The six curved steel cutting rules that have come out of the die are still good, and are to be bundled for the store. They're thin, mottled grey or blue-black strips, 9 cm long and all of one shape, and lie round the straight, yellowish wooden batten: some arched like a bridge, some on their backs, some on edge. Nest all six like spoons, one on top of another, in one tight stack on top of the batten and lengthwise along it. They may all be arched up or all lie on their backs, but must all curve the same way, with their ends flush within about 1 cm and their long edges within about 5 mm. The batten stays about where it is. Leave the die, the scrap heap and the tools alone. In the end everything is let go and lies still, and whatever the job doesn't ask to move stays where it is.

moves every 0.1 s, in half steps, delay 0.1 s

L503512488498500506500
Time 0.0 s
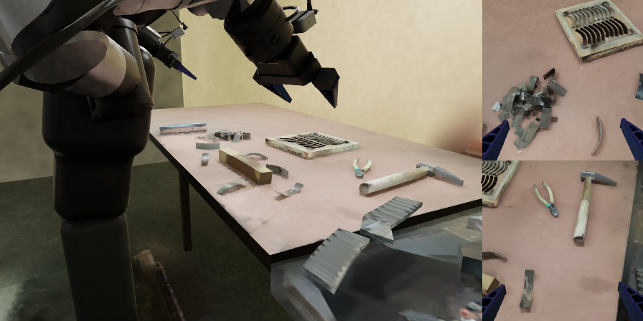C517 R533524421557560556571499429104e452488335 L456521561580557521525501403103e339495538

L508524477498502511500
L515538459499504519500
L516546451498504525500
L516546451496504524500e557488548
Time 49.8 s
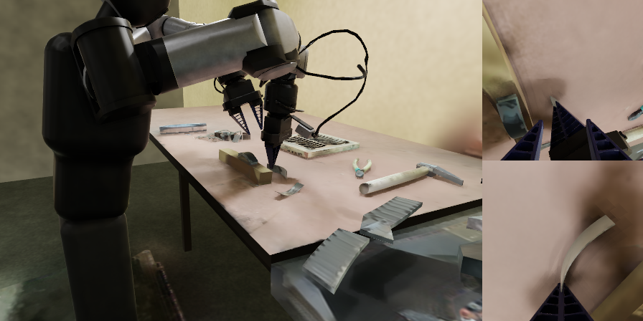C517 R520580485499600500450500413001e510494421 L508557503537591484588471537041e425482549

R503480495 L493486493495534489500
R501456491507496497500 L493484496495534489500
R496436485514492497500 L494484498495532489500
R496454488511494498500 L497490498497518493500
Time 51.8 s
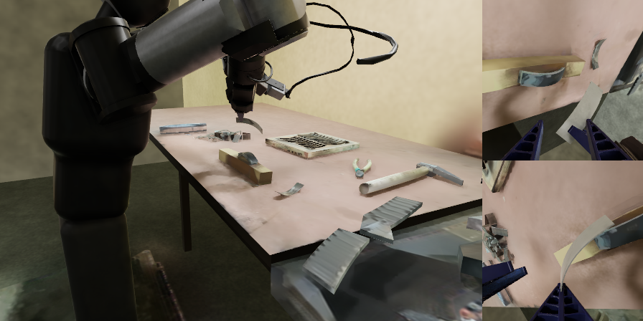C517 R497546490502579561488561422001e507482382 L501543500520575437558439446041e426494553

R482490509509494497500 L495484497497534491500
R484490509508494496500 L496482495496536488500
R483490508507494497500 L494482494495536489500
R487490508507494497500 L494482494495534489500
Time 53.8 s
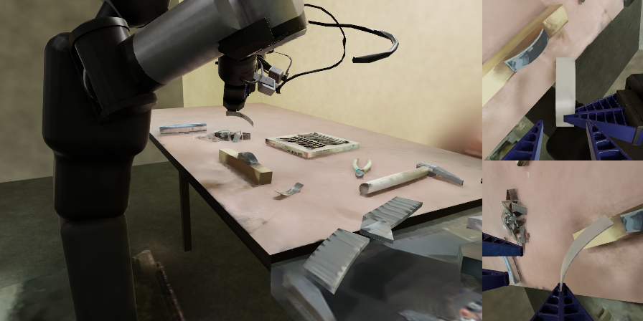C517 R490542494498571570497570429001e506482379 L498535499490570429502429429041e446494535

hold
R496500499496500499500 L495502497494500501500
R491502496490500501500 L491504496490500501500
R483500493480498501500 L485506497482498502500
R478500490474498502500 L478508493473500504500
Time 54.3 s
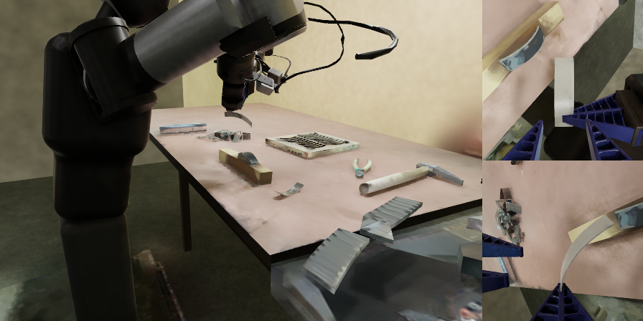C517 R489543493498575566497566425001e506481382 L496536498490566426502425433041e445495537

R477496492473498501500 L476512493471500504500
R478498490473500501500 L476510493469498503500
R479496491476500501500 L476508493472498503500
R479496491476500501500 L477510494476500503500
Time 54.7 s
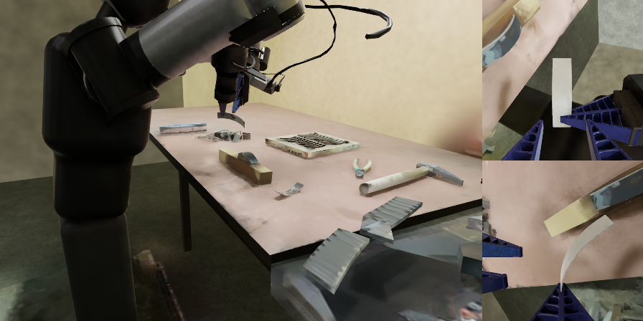C517 R484543490496587549496549413001e506477391 L491537496488549413504413451041e441502544

R483496493477500502500 L480508494479500503500
R484498494482498502500 L483508496481498504500
R492498497490498501500e490484522 L491504499487498501500
R494498498491500499500e488482518 L493504500490498501500
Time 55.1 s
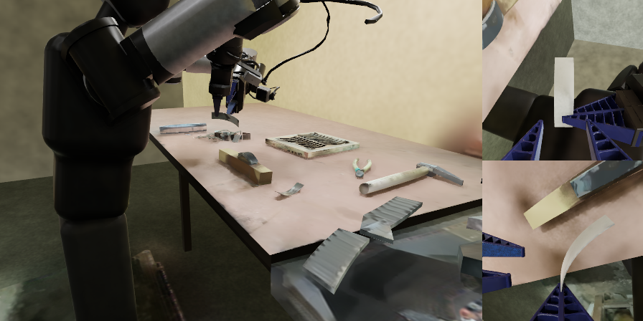C517 R480542488494593536496536407001e505474400 L488539495488535407506407464041e437507548

R493502496488502499500 L491500499490498501500
R492502494489500502500 L491504499490500501500
R493500496490500501500 L493502500490500501500e494526506
R492500497490500501500 L491504499489500502500
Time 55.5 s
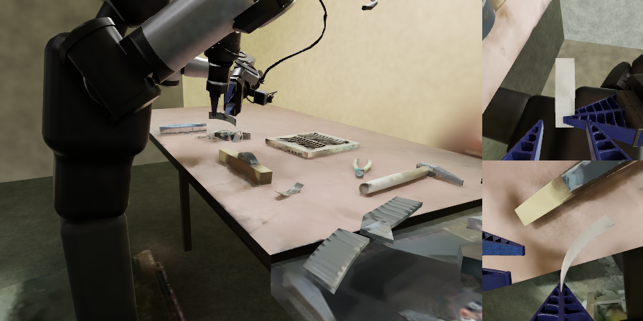C517 R478542487493596529496528404001e503471404 L486540494488528405506405471041e436511549

R494502498493500500500 L494502498490500501500
R498502499496500499500 L495502497
R498502496496500499500 L497500498496500499500
hold
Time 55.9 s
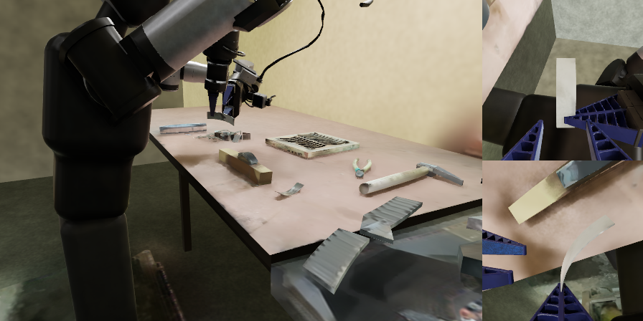C517 R477542487493597525496525403001e503471406 L485540494487523404506403476041e435514550

hold
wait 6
L500502493500502500500
L501502484500504500500
L501506469500508500500
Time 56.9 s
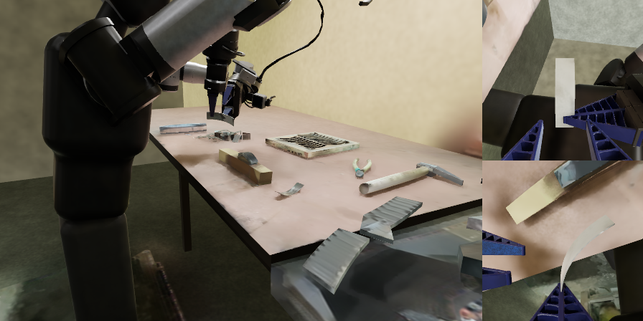C517 R477542486493597524496524403001e502471407 L485540493487523403506403476041e435514550

L501508460501510498500
L498510460501508498500
L496508466501506498500
L496508478
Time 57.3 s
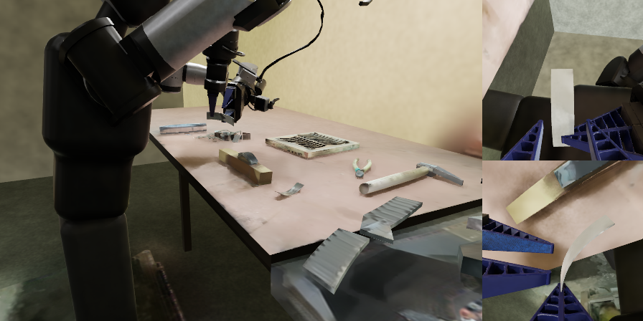C517 R477542486493597524496524403001e502471407 L485541485483523404504403476041e437515548

L496506485
L497504493502502501460
L498504499502500501460
L498504499502500501473
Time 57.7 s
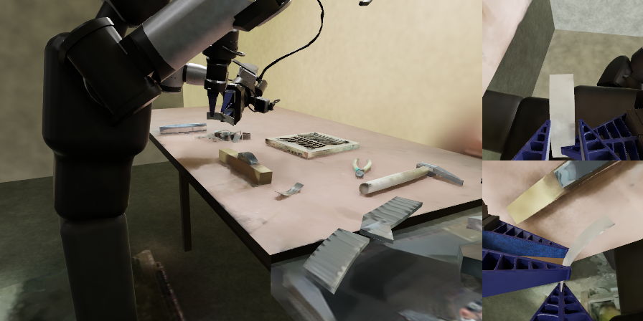C517 R477542486493597524496524403001e502471407 L485542484482523404503403476025e438515547

L498500499499500502479
L498500499499500502479
L498500499500500500479
R502500501500500500516
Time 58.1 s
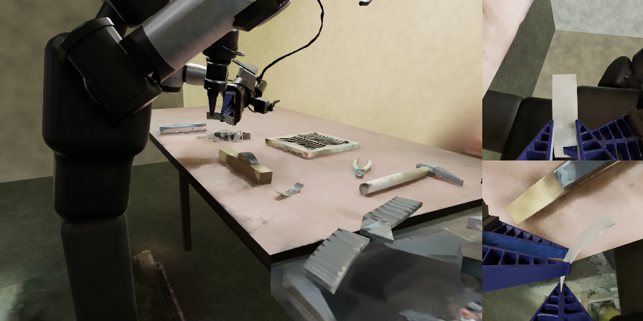C517 R477542486493597524496524403001e502471407 L484542484482523404504403476022e437515548

R502500501500500500516
R500500500500500500510
hold
hold
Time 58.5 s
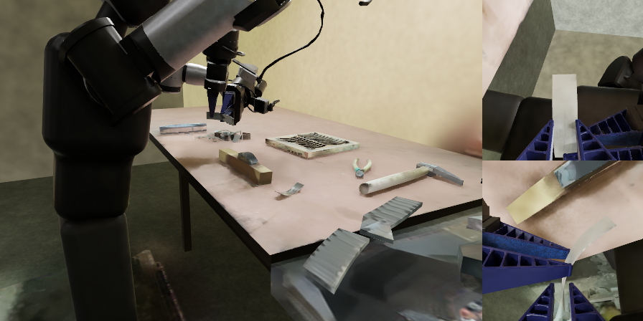C517 R477542486493597524496524403016e502471407 L484542483482523404504403476022e437515548

hold
R501488498 L501502503
R502476494 L501506503
R513462487502498497500 L501512503501502498490
R525458481504498493500 L501518503504504498490
R541480474506496487500 L502518501508506491490
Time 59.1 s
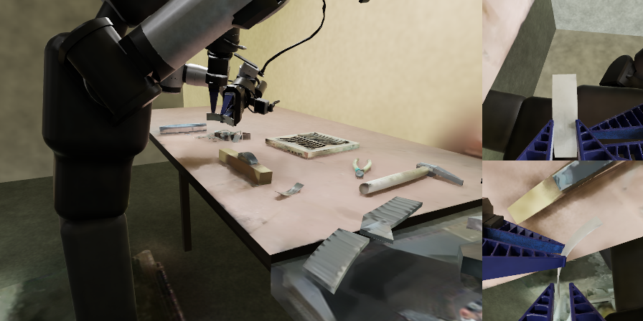C517 R479538484495597524498524403016e502470404 L484544484481524405503403475022e438515547

R554502469505492482500 L503516499512508486490
R546510471503494485500 L504510498511508488490
R546518471504492486500 L506508499513508487490
R553524468504490483500 L506510499516510484490
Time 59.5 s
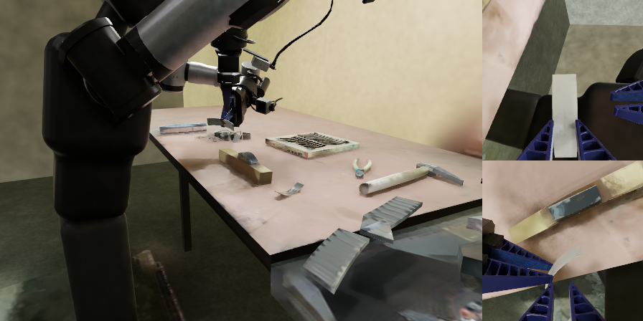C517 R489538478504596528506527404016e502470396 L485547484479533408493406468022e440514545

R553528463502492482500 L505508496516510484490
R552528462502490482500 L506510494517512482490
R551530459501488481500 L508510496518512481490
R542524466501490484500 L506508494516510484490e507466490
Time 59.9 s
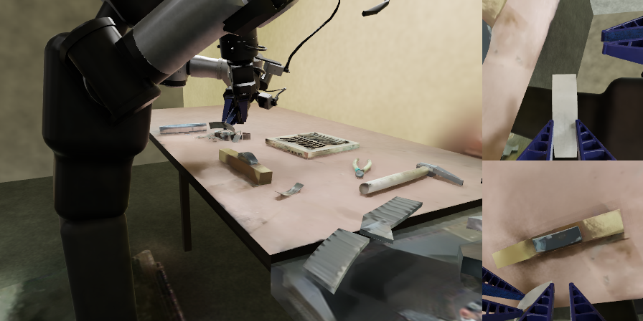C517 R501543471515594530517528405016e502473386 L486549484477546414479412458022e442509544

R539524463500488486500 L505510496517512482490e505460489
R544528459499486483500 L507512500522514478490
R529520471499494490500 L504508501514510486490
R523520472499492490526 L506506499514510483490
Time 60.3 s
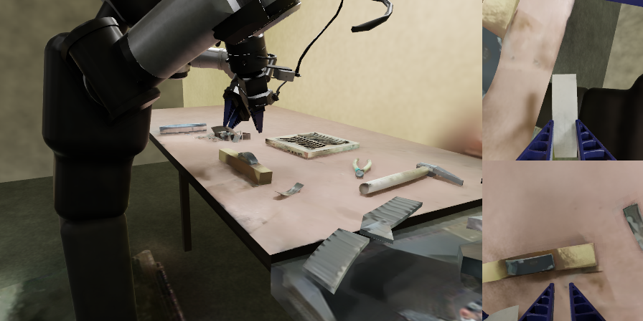C517 R510548464524592532528525407016e502476378 L487550483477559423464421451022e443502541

R534522467498488484526 L507514500520514477490
R531526461497488486515 L508510496522516474490
R528524466499488487500 L508512496524516475490
R524522468498488489500 L507512497524516475490
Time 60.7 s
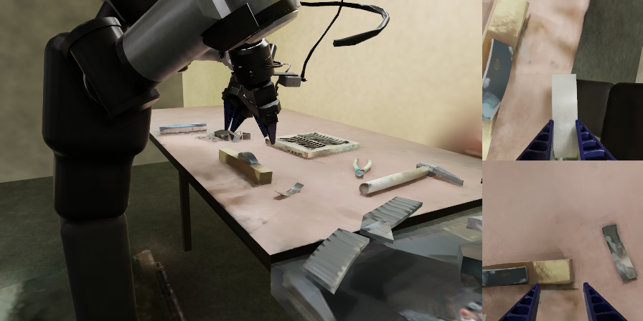C517 R516553457530589533539520410042e500479371 L489553483481573434447436445022e442497541

R520520470497490491500 L507512497522516474490
R519518474497490491500 L508512498522516474490
R517518475498490492500 L507512497524518475490
R513516477498492492500 L507510497524518475490
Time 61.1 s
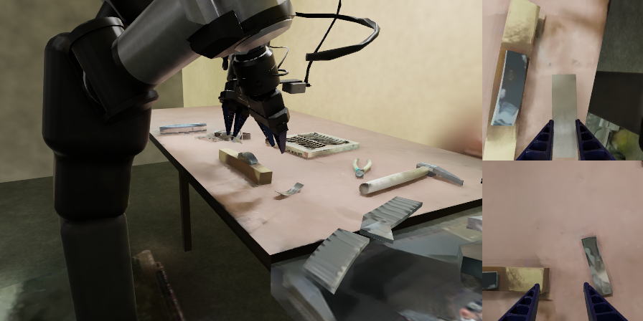C517 R521557451535587534549515414042e498481365 L491556482490587452428460443022e441490540

R512514479497494493500 L509510497522516474490
R509512482499492494500 L508512498522516474490
R510510485499494494500 L506512499523516477490
R504508491 L502506497513510487490
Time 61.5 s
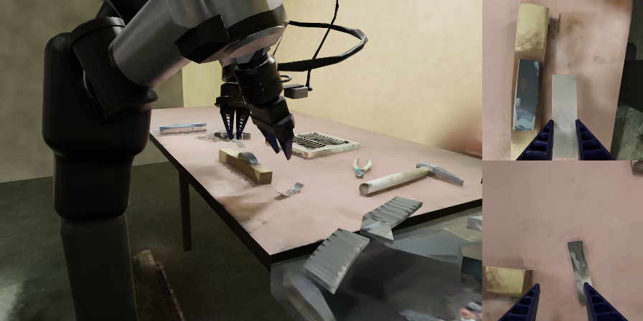C517 R524559447537586535553511416042e496483361 L493558482501594465418481446022e439485538

R503506492499496497500 L502504497509508489490
R506506492 L507506500512508486490
R506506492499498497500 L503506499512508486490
R504504493499496497500 L502504501509506489490
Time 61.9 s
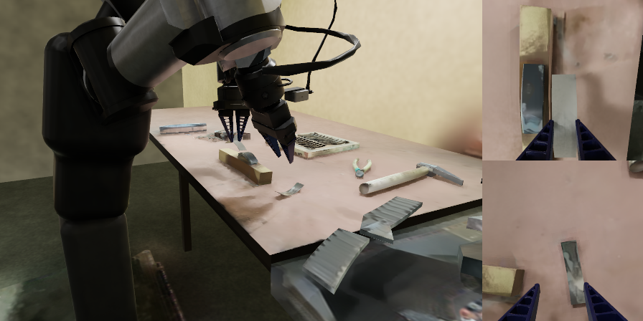C517 R525561446538585535556509417042e495483359 L494560481508596473413494450022e439481537

R503506492499496497500 L503502499507504493490
R504504493 L503502499505502496490
R501502496
R502502497501498498500
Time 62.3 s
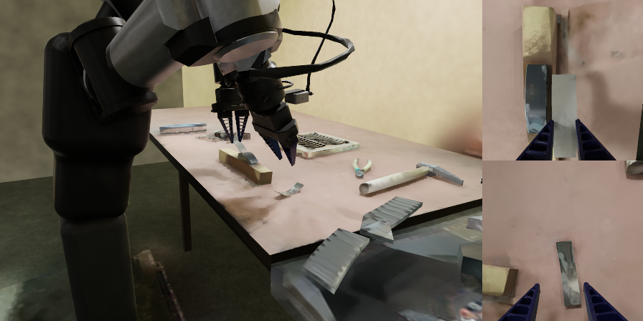C517 R525562444539585535557508418042e494484358 L494560481512597477412499452022e438480536

hold
hold
hold
hold
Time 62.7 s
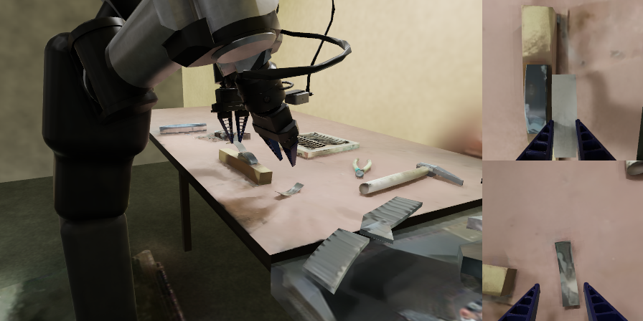C517 R525562444539585536558508419042e494484358 L494560481512597477412500452022e438480536

L508502503
L514502504
L525508509498502499490
L533512512
L530518513500502500490
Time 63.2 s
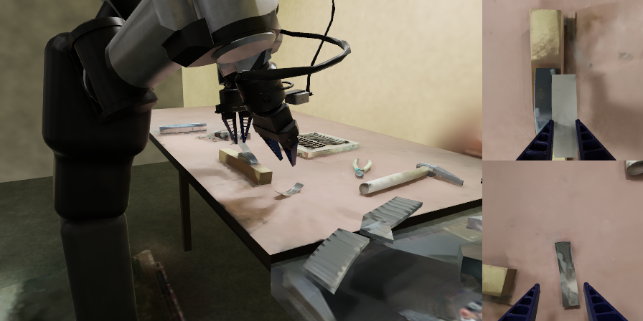C517 R525562444539585536558508419042e494484358 L498561482512596477411500454022e440481535

L525522509
L513522506
L505520503
R500500500500506500540 L503516502
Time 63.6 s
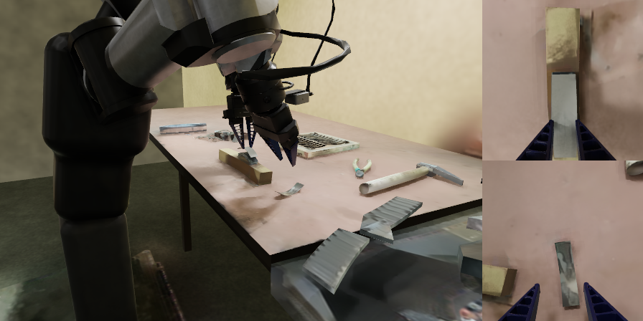C517 R525562444539585536558508419042e494484358 L502565483512596477411501455022e442484534

R499502502499512502540 L499512502
R499504504497520501540 L499506502500500500514
R501504506498528499528 L499502502499500502513
R497504508497532501515 L501492503499500502510
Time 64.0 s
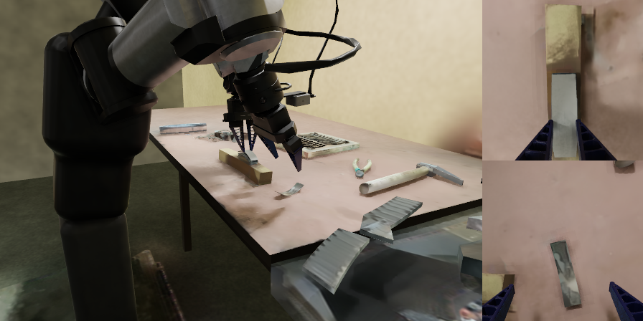C517 R526563444543585530547508412093e497483362 L502567483512597477411500455028e443485534

R497506508497534501505 L499482502
R502504508498534499500 L498470503493494503500
R500504507497536501500 L496460509489490505500
R502504508497536501500 L493460517486484510500
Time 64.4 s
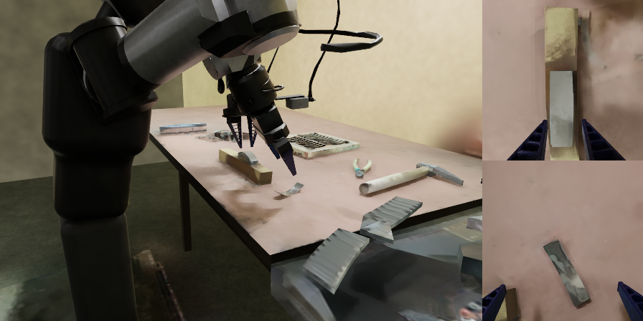C517 R525565445548586517522507403103e503482373 L501563484510596474412497453033e442485535

R500504507497534501500 L488464518481478514500
R500506507497536501500 L490470522477476516500
R500506507497536501500 L488472521477476516500
R499506504497536501500 L489474519477476516508
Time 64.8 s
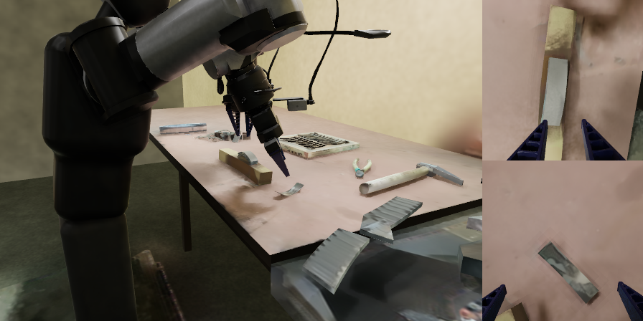C517 R525566446550587502495505400103e507481385 L499556487505593462421481442033e439485539

R499506504497538501500 L491476518477476516508
R499506504497538501500 L493480517477474516505
R501506506497536501500 L493480514477474516500
R501506506497536501500 L493482514477476516500
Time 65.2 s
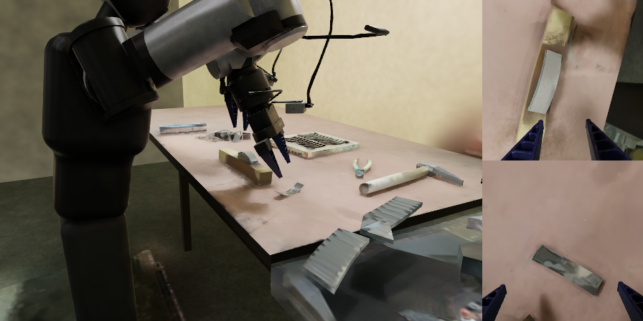C517 R525568447548587487467503406103e509481396 L497551490502586448435462434041e436488544

R499506504497536501500 L494484513477478516500
R498504503497522501500 L499490509486486510500
R498504503497520501500 L497492508489486509500
R499506502499526502500 L497490505485484512500
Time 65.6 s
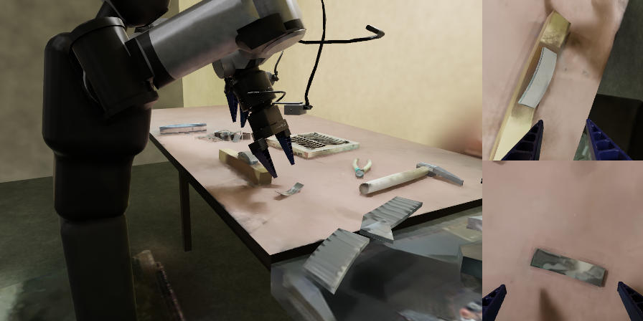C517 R525569448543587475446502416103e509482405 L495548491502578437450446432041e433491547

R501504503499524502500 L496492509486484510500
R499504502497526501500 L497492508483484511500
R498506503497530501500 L497490505482482512500
R498504503497518501500 L498494506489486509500
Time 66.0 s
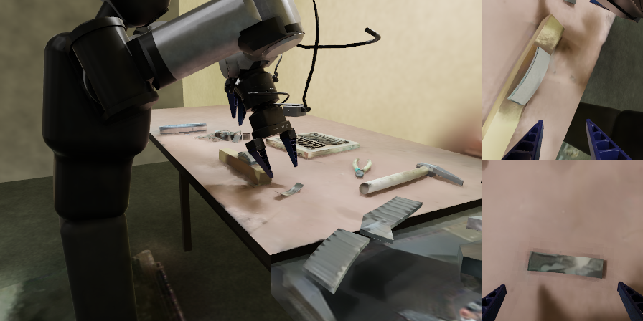C517 R524570448536587466431501428103e509483410 L495547493504570429464435434041e431493550

R499502502500512500500e493490517 L499494504492492504500
R497502501500512500500e493490514 L501494503492492504500
R501500503498508499500 L499496504496494502500
hold
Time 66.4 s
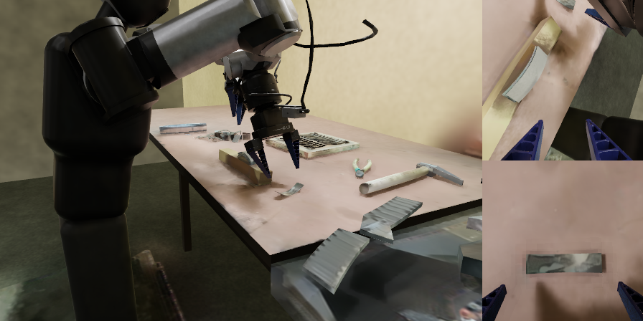C517 R524571448534587463426500433103e508483412 L494546493505568427469431435041e430494551

hold
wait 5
R502506497
R504514493
R509528487
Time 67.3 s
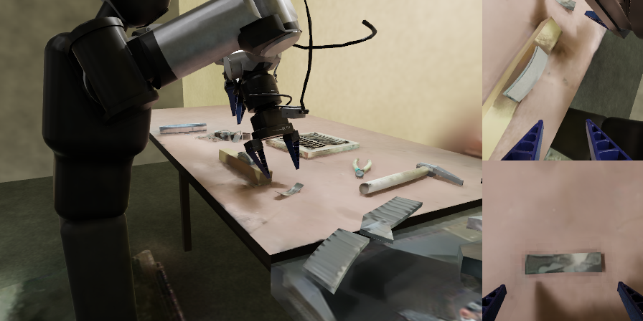C517 R524571448533586462425500433103e508483413 L494546493506568426469431434041e429494551

R512536482
R512536482
R510532485
R507522490
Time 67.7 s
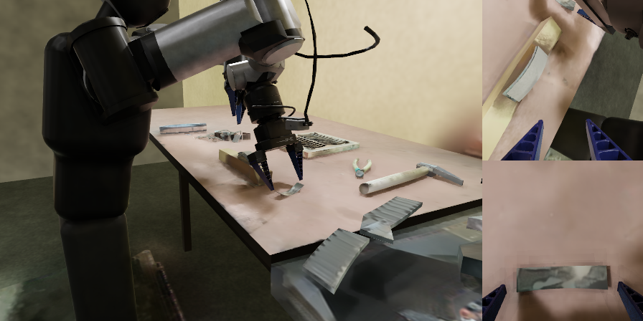C517 R527579445533586462425500433103e510486411 L494546493506567426469431435041e429494551

R504514493
R504506498502498501460 L501498498496498502500
R503502499502498501460 L502496497492494504500
R502500501500500500460 L502490497486486510500
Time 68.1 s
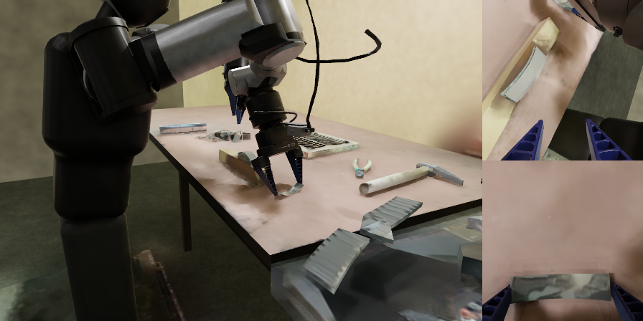C517 R527580444533587462426500433088e510487411 L494546493506566425470430436041e429495552

R502500501500500500460 L503484495481480514500
R500490500502500501460 L504482493480478516500
R500480500502500501460 L504480491479478517500
R496466507507500507490 L503480492477478516500
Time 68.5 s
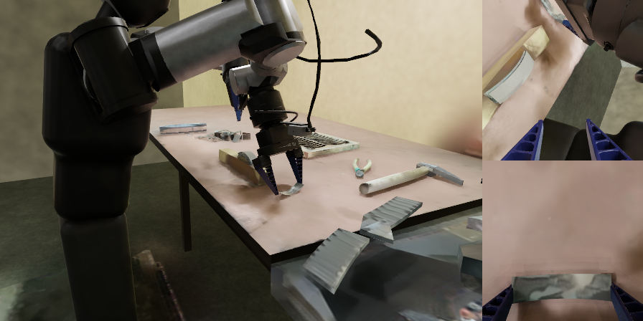C517 R527579444533587463426499433086e510487409 L495542492511556418487419443041e426497554

R491458513513500513490 L503482492477476516500
R490460522520502521490 L503482492477476516500
R487466527524502525490 L501482491477478516500
R487468527526504529490 L501482491477478516500e472524517
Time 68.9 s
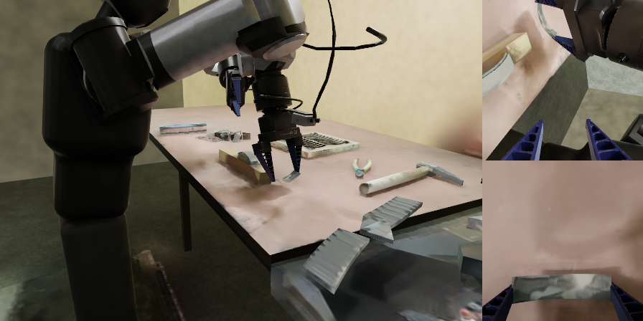C517 R525572447521594472426497433086e510484403 L496538490520544412507410456041e421499557

R484470528526504529490 L501482491477478516500e469526518
R483464532526504529490 L501482491478480514500
R480458534528502530490 L501482491480480516500
R476452539526504529490 L501484491481482514500
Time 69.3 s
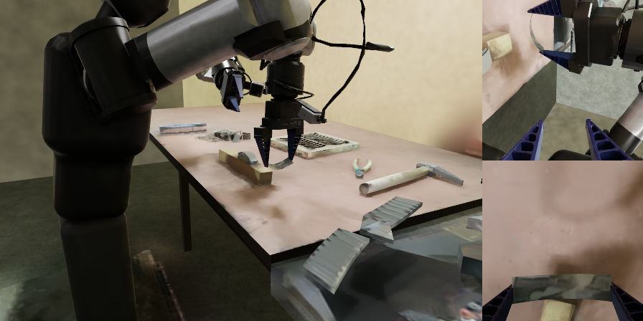C517 R520565452499599490426492433086e510484395 L497534488530533410523406474041e415502560

R474448543526504529490 L500486493482484512500
R486466529517502518490 L501492496490490508500
R489468524515504517490 L499494497493492507500
R475458534521502526490 L501490496489488509500e481516507
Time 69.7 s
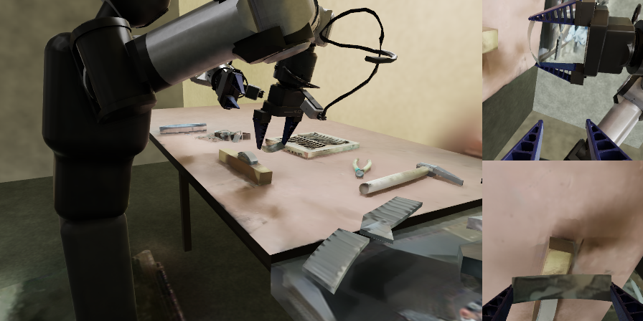C517 R515556460479598506427488433086e510486392 L498531487538526411533407487041e410503562

R477452538526502529490 L501492496491490506500e484520506
R481456533528504530490 L499494497493496503500
R483462529525504531490
R485466526525502531490
